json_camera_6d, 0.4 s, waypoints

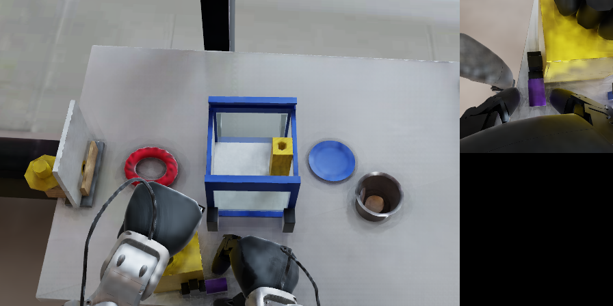R -12 179 761, -57 44 69, -9 -87 48, 32, tips -16 64 129, -17 104 123, -50 42 52. L -74 118 726, -14 38 92, 59 -71 38, 19, tips -6 62 120, -3 91 122, 41 35 57. Camera 773, -1 -49 -87
{"right": {"position": [-0.012, 0.179, 0.761], "rotation": [-0.817, -0.215, -0.535, -0.086, -0.872, 0.482], "gripper": 0.032, "thumb": [-0.016, 0.064, 0.129], "index": [-0.017, 0.104, 0.123], "middle": [-0.050, 0.042, 0.052]}, "left": {"position": [-0.074, 0.118, 0.726], "rotation": [-0.795, -0.594, 0.123, 0.590, -0.712, 0.381], "gripper": 0.019, "thumb": [-0.006, 0.062, 0.120], "index": [-0.003, 0.091, 0.122], "middle": [0.041, 0.035, 0.057]}}

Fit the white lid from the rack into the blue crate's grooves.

{"right": {"position": [0.021, 0.163, 0.741], "rotation": [-0.813, -0.220, -0.539, -0.081, -0.873, 0.480], "gripper": 0.040, "thumb": [-0.016, 0.065, 0.129], "index": [-0.017, 0.104, 0.123], "middle": [-0.050, 0.042, 0.051]}, "left": {"position": [-0.075, 0.113, 0.715], "rotation": [-0.798, -0.589, 0.128, 0.587, -0.710, 0.390], "gripper": 0.000, "thumb": [-0.006, 0.062, 0.120], "index": [-0.003, 0.092, 0.122], "middle": [0.041, 0.035, 0.057]}}
